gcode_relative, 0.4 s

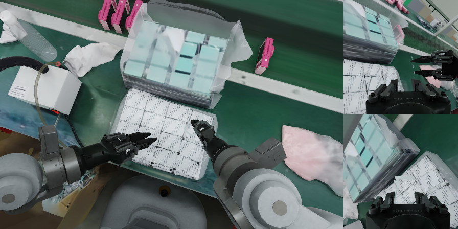R 388 -30 159, 41 40 -82, -51 -65 -57, 42. L 323 79 189, 57 -67 -48, -28 -71 65, 29. Camera 276 2 755, 21 7 -98, 31 -95 -1

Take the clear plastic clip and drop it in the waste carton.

T1 G91 G1 X-9.3 Y32.9 Z16.9 A8.9 B-1.3 C-4.6 S24.6
T2 G91 G1 X8.7 Y-15.7 Z5.5 A-2.3 B-0.3 C1.5 S30.0
